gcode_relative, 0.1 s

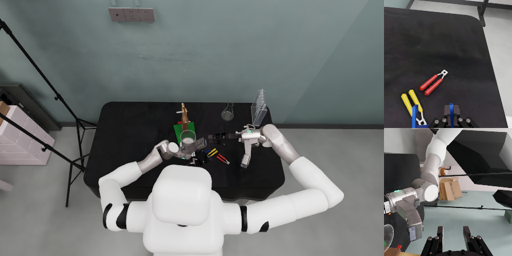R 356 -111 354, -1 99 -17, 0 17 99, 33. L 369 -126 87, 3 -84 -54, -99 -10 10, 5. Camera -128 -15 1243, 52 0 -85, 2 -100 2

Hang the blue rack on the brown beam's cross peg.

T1 G91 G1 X0.0 Y0.0 Z0.0 A0.0 B0.0 C0.0 S33.4
T2 G91 G1 X1.2 Y4.6 Z5.4 A-2.8 B2.1 C2.4 S0.0
